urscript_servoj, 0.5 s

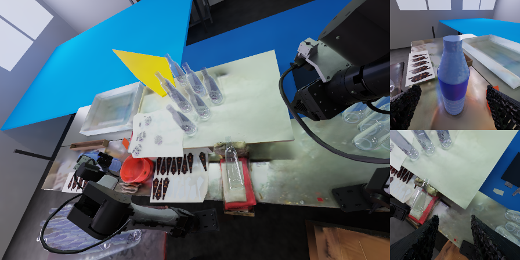R joints 41 74 106 -88 4 21, 201 -146 346, 45 32 -83, 36 -92 -16, 48. L joints 53 103 59 31 0 1, 324 734 187, 59 77 -23, 79 -61 -1, 93. Camera 3 -1 702, 50 28 -82, -13 -91 -39
servoj([0.7158, 1.2910, 1.8478, -1.5363, 0.0649, 0.3657]) # right
rq_move(126) # right
servoj([0.9215, 1.7965, 1.0270, 0.5428, -0.0065, 0.0165]) # left
rq_move(3) # left

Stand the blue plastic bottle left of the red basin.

rq_move(123) # right
servoj([0.9183, 1.7729, 1.0063, 0.5047, -0.0172, 0.0093]) # left
rq_move(1) # left
